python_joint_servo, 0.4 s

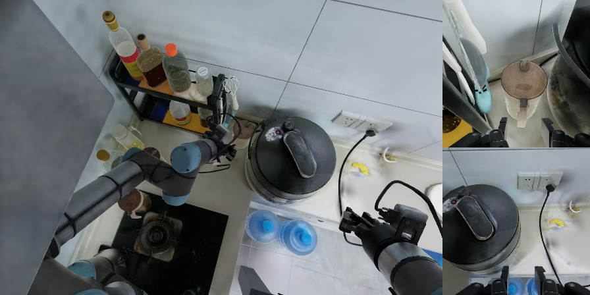R joints -73 -53 -113 -76 82 -164, 373 -370 427, 48 -1 -88, -2 -100 0, 35. L joints -104 -105 -120 -10 82 -168, 562 -8 162, 51 -28 -81, -47 -88 1, 46. Camera 268 -62 1020, 30 8 -95, 26 -97 0
right.servo_j([-1.272, -0.928, -1.970, -1.335, 1.424, -2.854])
right.gripper.move(0.035)
left.servo_j([-1.812, -1.824, -2.097, -0.180, 1.424, -2.939])
left.gripper.move(0.046)

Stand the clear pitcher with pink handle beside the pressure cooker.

right.gripper.move(0.036)
left.servo_j([-1.796, -1.788, -2.094, -0.220, 1.427, -2.937])
